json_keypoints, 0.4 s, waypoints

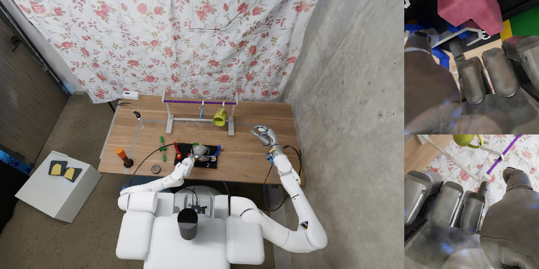R 488 -316 348, 42 86 -29, -82 49 30, 28, tips -62 -142 236, -58 -178 236, -29 -143 139, -8 -144 135, 11 -149 126. L 446 -57 45, 10 -31 -95, 100 4 9, 19, tips -62 152 219, -61 180 220, -33 154 124, -12 156 120, 8 162 113. Camera -193 -43 1420, 51 2 -86, 5 -100 0
{"right": {"points": [437.6, -419.5, 382.4, 507.0, -327.8, 340.8, 468.1, -304.2, 355.1], "thumb": [-61.9, -141.9, 236.1], "index": [-57.6, -177.7, 236.2], "middle": [-28.9, -142.6, 139.0], "ring": [-8.2, -143.6, 134.6], "little": [11.4, -148.9, 126.0]}, "left": {"points": [435.0, -20.3, 158.6, 466.0, -56.2, 46.6, 427.0, -57.7, 43.1], "thumb": [-62.0, 151.9, 219.1], "index": [-60.9, 180.0, 220.1], "middle": [-33.0, 153.5, 123.6], "ring": [-11.8, 156.0, 119.8], "little": [8.1, 161.5, 112.5]}}

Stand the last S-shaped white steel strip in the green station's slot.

{"right": {"points": [437.5, -419.5, 382.3, 507.9, -328.3, 340.3, 467.1, -303.6, 355.3], "thumb": [-61.6, -142.4, 235.9], "index": [-57.3, -177.0, 236.0], "ring": [-8.3, -143.8, 134.5]}, "left": {"points": [432.4, -21.9, 154.5, 454.3, -58.9, 42.1, 434.4, -59.6, 40.2], "thumb": [-57.3, 159.7, 215.6], "index": [-57.6, 171.8, 217.1], "ring": [-11.8, 155.9, 119.8]}}
